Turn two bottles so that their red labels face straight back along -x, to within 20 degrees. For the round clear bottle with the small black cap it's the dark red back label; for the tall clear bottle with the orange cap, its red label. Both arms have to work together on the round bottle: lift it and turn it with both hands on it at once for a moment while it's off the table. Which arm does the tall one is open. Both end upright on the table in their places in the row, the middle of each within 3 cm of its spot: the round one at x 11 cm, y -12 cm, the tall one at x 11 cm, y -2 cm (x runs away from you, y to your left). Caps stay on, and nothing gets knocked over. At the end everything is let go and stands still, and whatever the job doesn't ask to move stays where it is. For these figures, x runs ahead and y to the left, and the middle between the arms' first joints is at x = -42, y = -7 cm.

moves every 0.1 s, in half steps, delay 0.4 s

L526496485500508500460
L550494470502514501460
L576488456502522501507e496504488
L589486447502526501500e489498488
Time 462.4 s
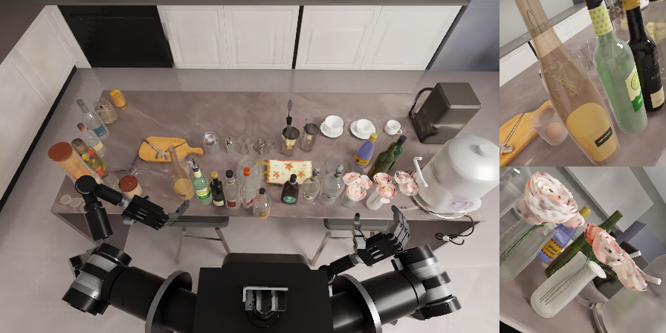C557 R621785373500535594400499500114e616785286 L398786397504537593600498496114e364770333

L599484444504526501500
L604484446504524501500
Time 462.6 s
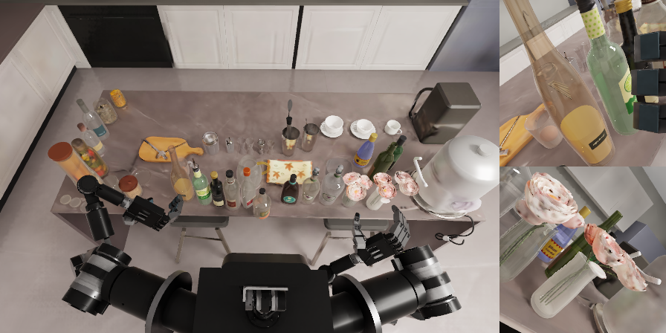C557 R621785373500535594400499500114e616785286 L402786395508537593600498492071e365770333

L611480459503516499500e516498514
L615478471503508499500e519496519
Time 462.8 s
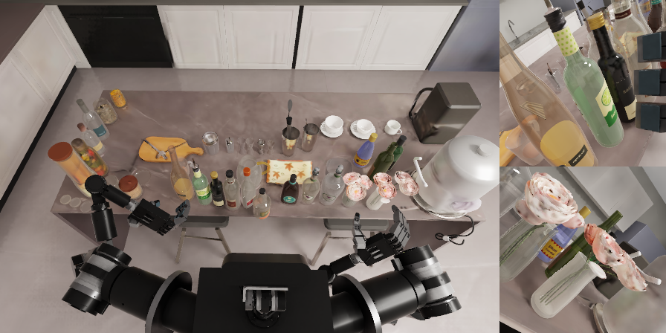C557 R621785373500535594400499500114e616785286 L411784389516536592599499483073e365771332

L617478484503500499500
L620476496503492499500
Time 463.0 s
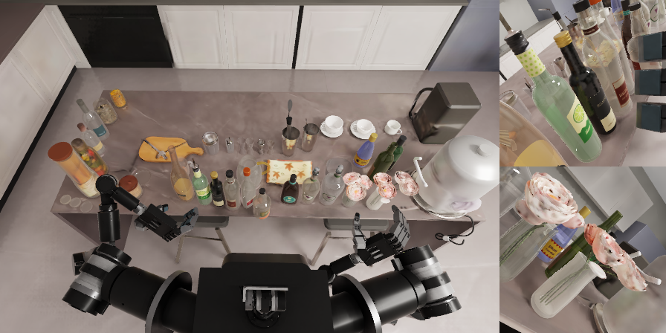C557 R621785373500535594400499500114e616785286 L421783383525536590596500474073e366771332

L621474504503486497500
L622474507505482497500
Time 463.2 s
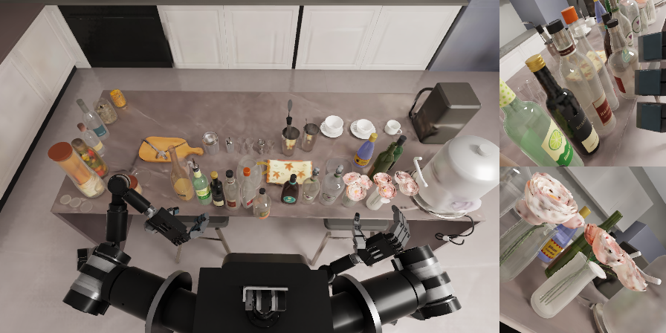C557 R621785373500535594400499500114e616785286 L433781378529535589595500469073e369771334

L611478508503484499500
L602478509503486499500
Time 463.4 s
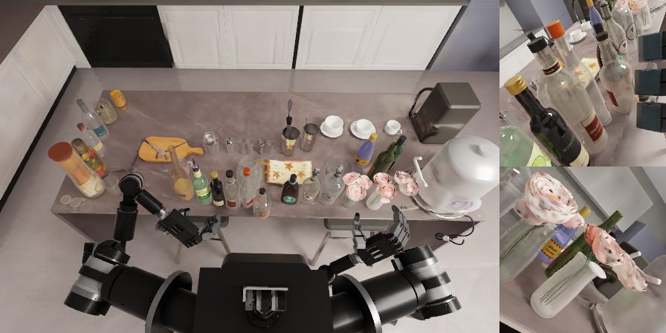C557 R621785373500535594400499500114e616785286 L445779376528535589595500469073e375772337

L580484508503488499500
L561486506503490499500
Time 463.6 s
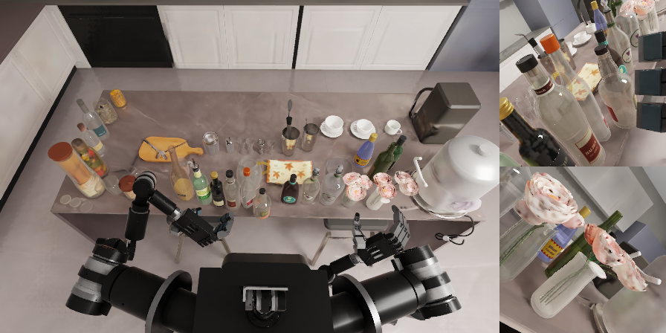C557 R621785373500535594400499500114e616785286 L458776376524534591597500475073e385773339

L530494506500494500500
L509498503
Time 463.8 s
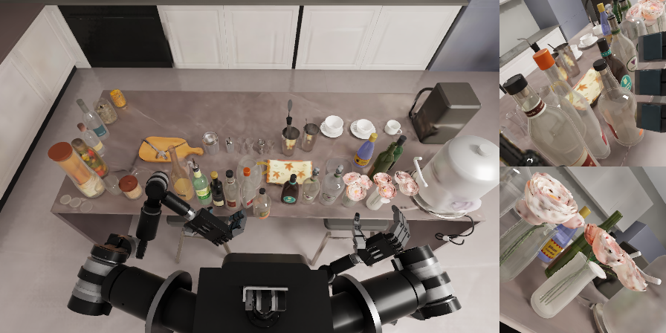C557 R621785373500535594400499500114e616785286 L469774377519533592598500480073e394773340

hold
hold
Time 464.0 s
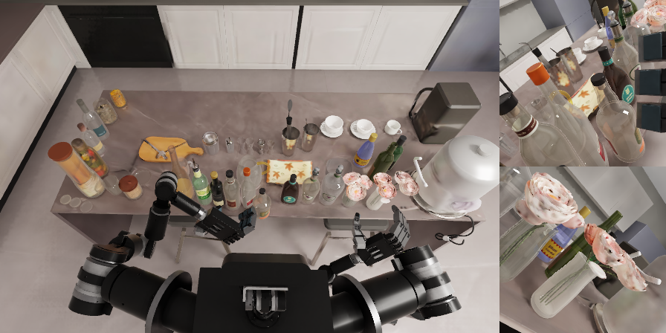C557 R621785373500535594400499500114e616785286 L477772377515532593599500484073e401772341

L499502504
L499502504
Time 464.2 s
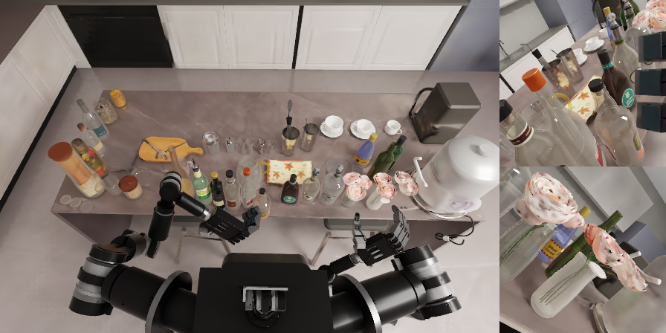C557 R621785373500535594400499500114e616785286 L480771377515532594599499485073e404772341

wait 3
L518496523500488500500
L537492546499474497500
L555484569499464496500
L563484582499458496500
L568482588499450496500
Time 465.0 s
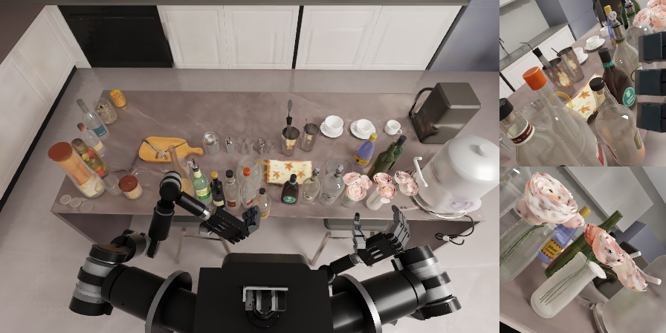C557 R621785373500535594400499500114e616785286 L480772378512533594599500487073e405772341

L567484590499446496500
L554486579501442498500
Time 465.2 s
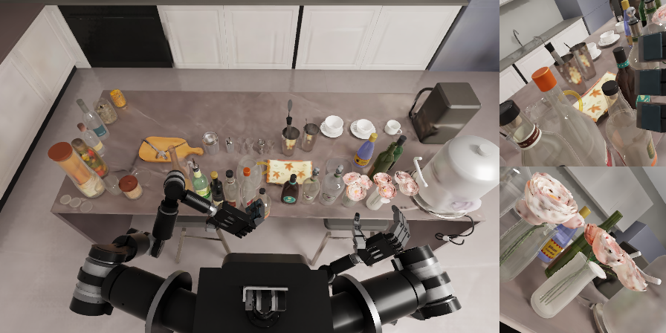C557 R621785373500535594400499500114e616785286 L485771384502533594600499498073e410771342

L539492568503438499500
L525496551503444499500
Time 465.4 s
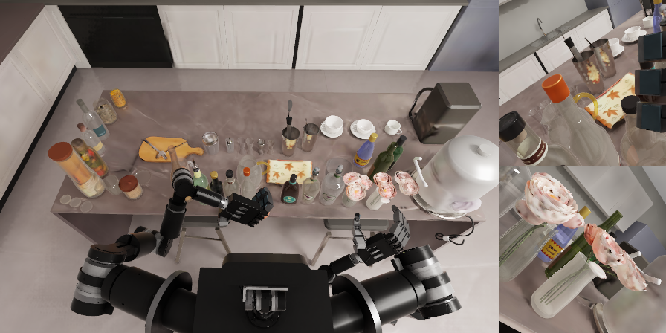C557 R621785373500535594400499500114e616785286 L491769393486534593599498515073e417769342

L516500539502450501500
L511502529500460500500
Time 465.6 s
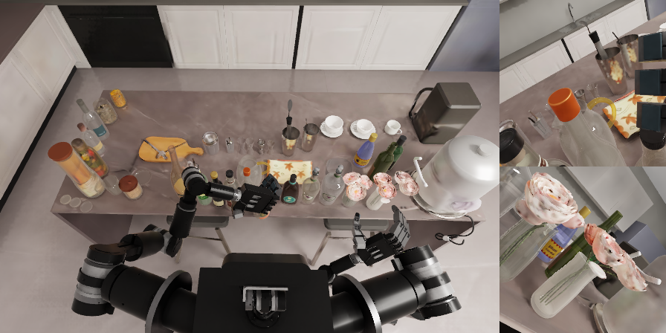C557 R621785373500535594400499500114e616785286 L498768403467535588593496536073e426766340

L507500523502470501500
L504498512502484501500
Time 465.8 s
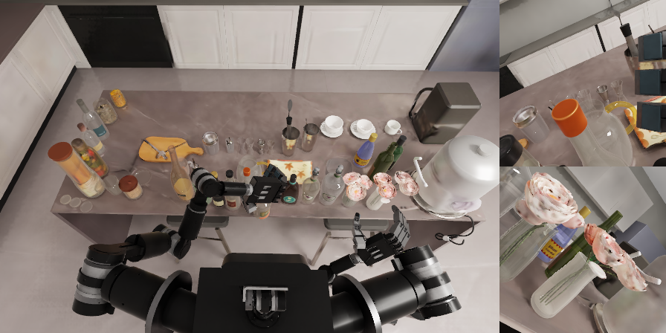C557 R621785373500535594400499500114e616785286 L501768409449535578583496556073e434764338

L501498503e497496509
Le492498512
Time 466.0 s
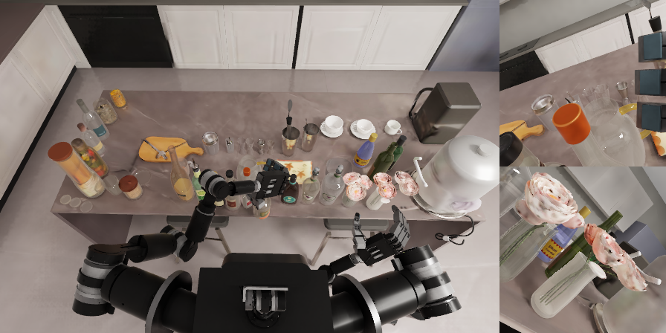C557 R621785373500535594400499500114e616785286 L503768413436535568572496570073e440762335

hold
hold
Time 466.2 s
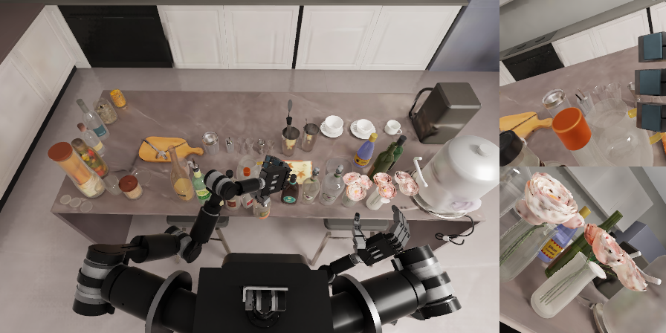C557 R621785373500535594400499500114e616785286 L503768415430534562565496576073e443760334

hold
hold
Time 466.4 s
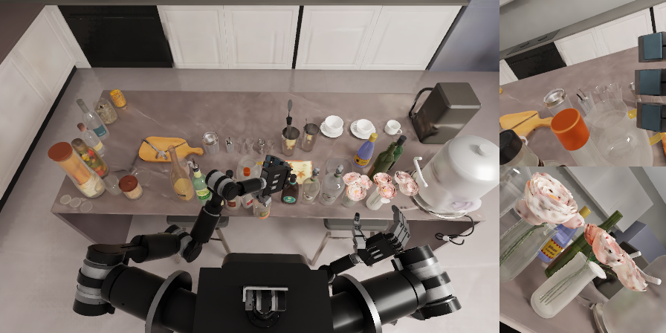C557 R621785373500535594400499500114e616785286 L504768415429535562564495576073e443760335

hold
L489504509
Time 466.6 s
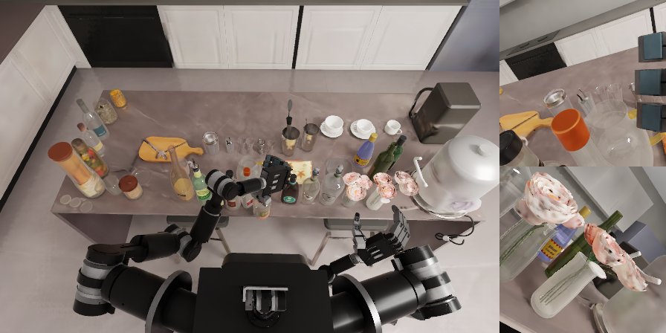C557 R621785373500535594400499500114e616785286 L504768415429535562564495576073e443760335

L475508519
L465510524
L461512527
L467510523e470508520
L475508517e475506517
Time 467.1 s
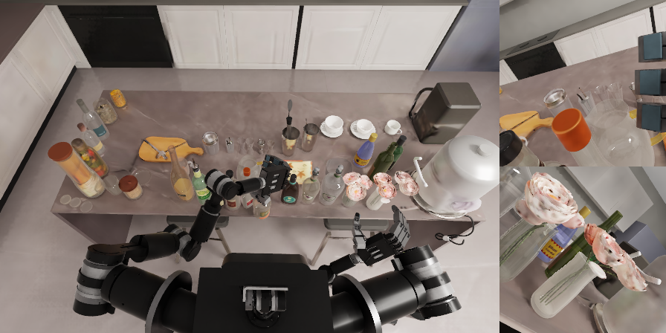C557 R621785373500535594400499500114e616785286 L502768416429535562564495576073e442760336

L487504508
hold
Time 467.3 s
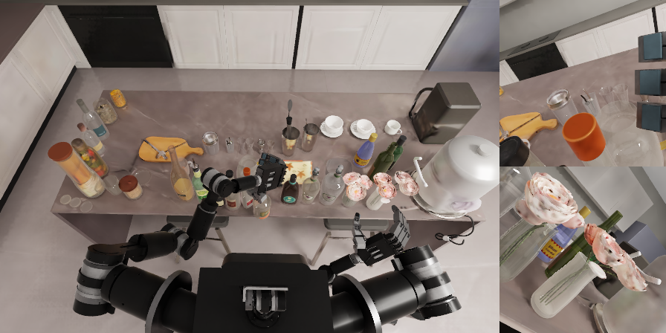C557 R621785373500535594400499500114e616785286 L498769419429534562564495576073e439761337

hold
hold
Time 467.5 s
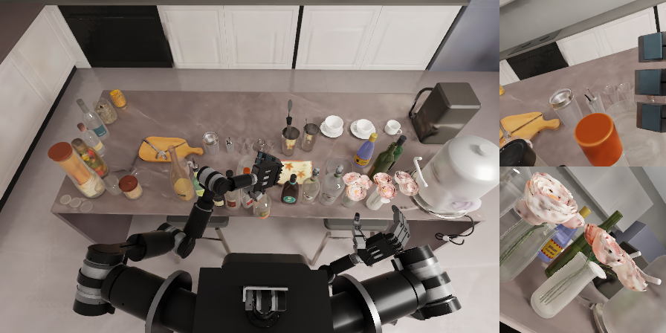C557 R621785373500535594400499500114e616785286 L495770421429534561564496577073e436762339

hold
L500500500500500500460
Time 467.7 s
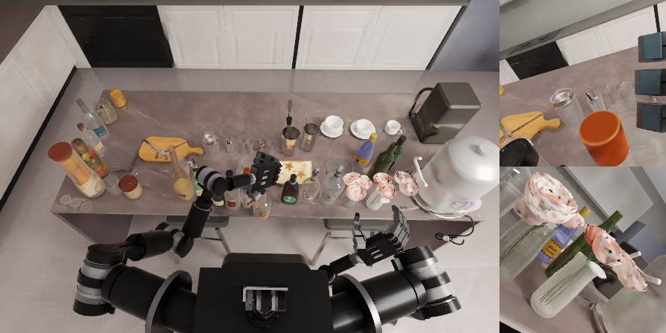C557 R621785373500535594400499500114e616785286 L494771421429534561564496577073e435762339

L500500500500500500460
L500500500500500500484
L500500500500500500477
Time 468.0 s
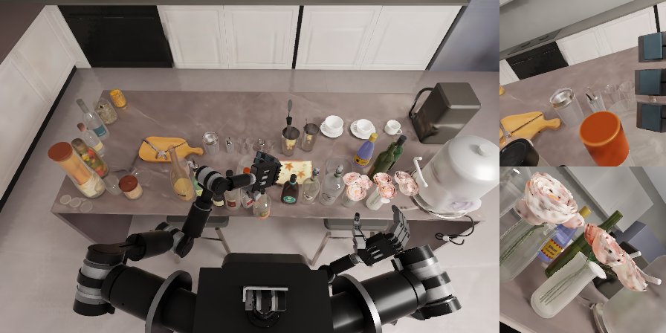C557 R621785373500535594400499500114e616785286 L494771421429534562564496576073e435762339

hold
hold
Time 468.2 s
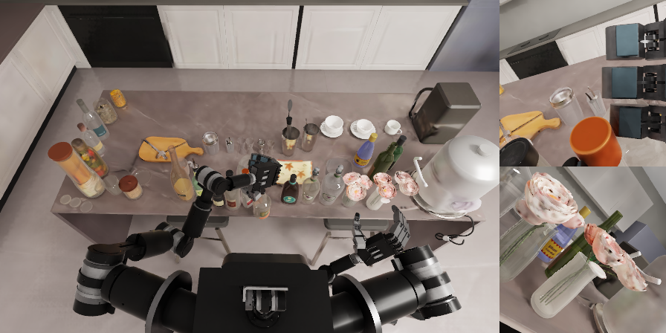C557 R621785373500535594400499500114e616785286 L494771421429535562564496576031e435762339

hold
hold
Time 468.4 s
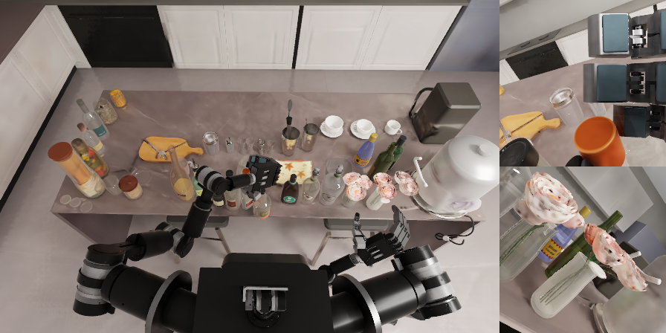C557 R621785373500535594400499500114e616785286 L494771421429534562564496576010e435762339

hold
hold
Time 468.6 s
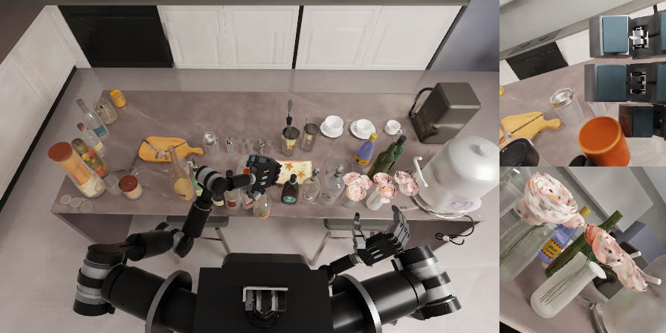C557 R621785373500535594400499500114e616785286 L494771421429534562564496576009e435762339

hold
hold
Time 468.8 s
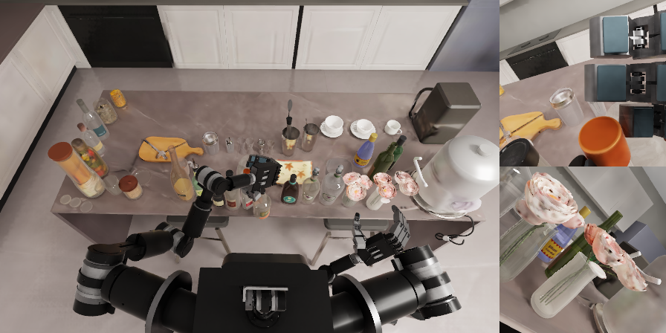C557 R621785373500535594400499500114e616785286 L494771421429534562564496576009e435762340

hold
L500486500
L500472500501500498500
L504474506503520497500
L509482509503538497500
L509494511501546498500
L511498512501552498500
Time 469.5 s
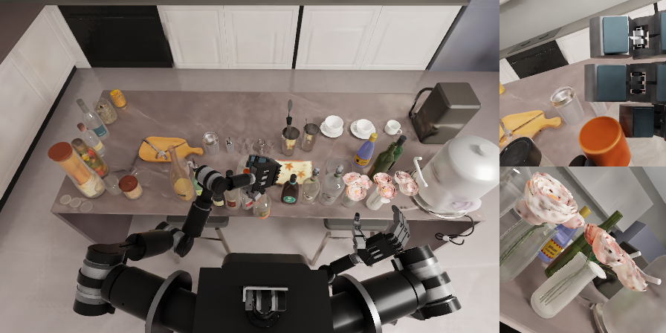C557 R621785373500535594400499500114e616785286 L494770421429535561564497577009e435762340

L508508509501544498500
L506516508498536499500
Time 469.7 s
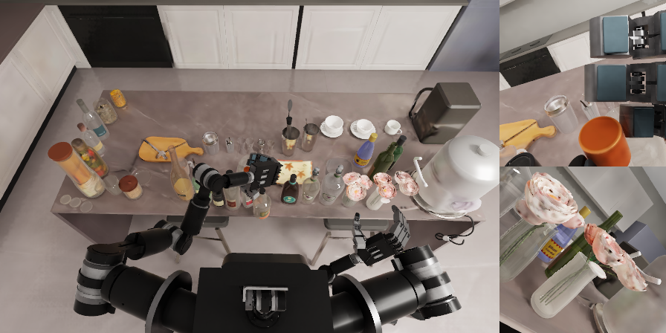C557 R621785373500535594400499500114e616785286 L495767422436535569572495570009e433761343

L503522505498518499500
L500524500
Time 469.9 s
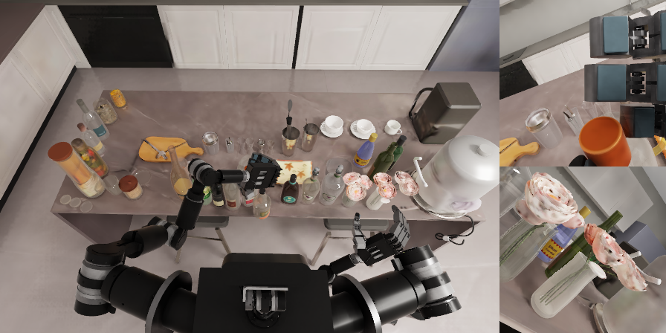C557 R621785373500535594400499500114e616785286 L496767423450534579583494555009e428761347

L500514500
L500504500
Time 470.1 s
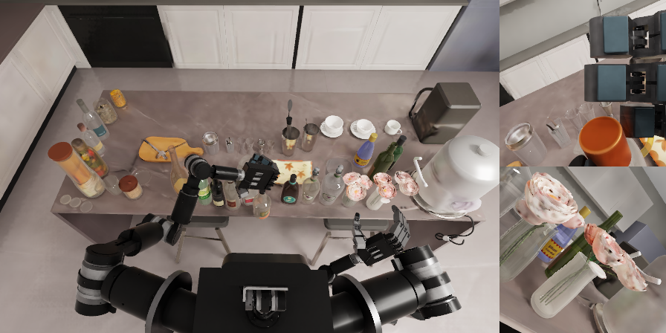C557 R621785373500535594400499500114e616785286 L497768424463534586591494542009e424760350

hold
hold
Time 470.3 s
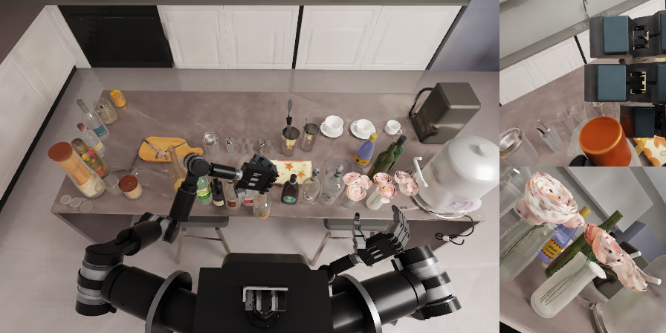C557 R621785373500535594400499500114e616785286 L497770425467535588592494538009e422760351

L500500500500500500540
L500500500500500500540
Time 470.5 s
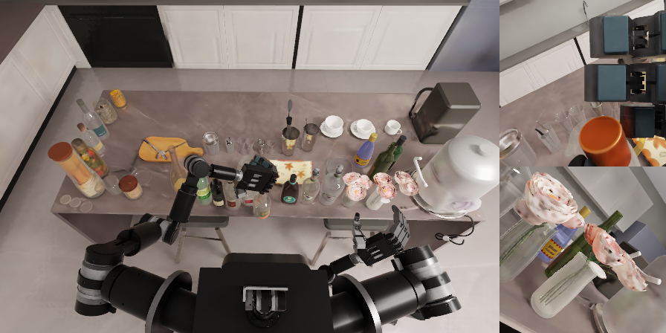C557 R621785373500535594400499500114e616785286 L497771425467534588593493537009e422761350

L500500500500502500534
L500500500500502500520
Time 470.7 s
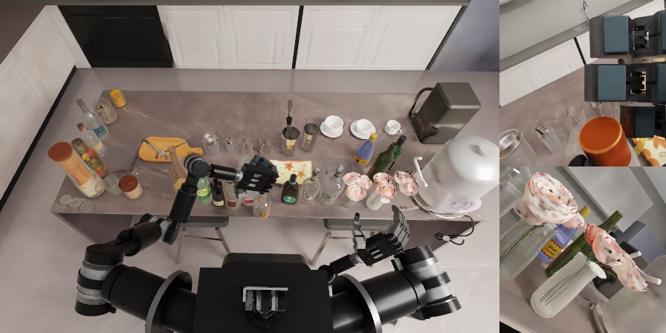C557 R621785373500535594400499500114e616785286 L497771425467534588593493537009e422761350

L500500500500500500506
hold
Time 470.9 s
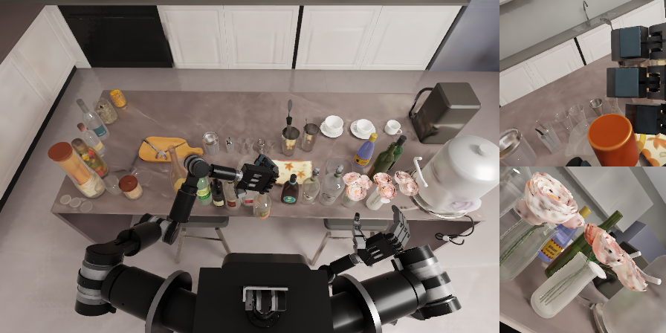C557 R621785373500535594400499500114e616785286 L497771425467534588593493537042e422761350

hold
hold
